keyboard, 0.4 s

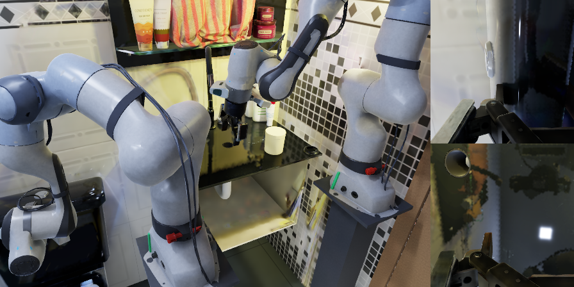R 54 539 961, -11 98 14, 43 17 -88, 88. L -647 788 835, -42 28 87, 11 96 -25, 63. Camera 836, 0 51 86, 100 0 0

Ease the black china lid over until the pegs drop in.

L> a5 f7 w13 k1 x41
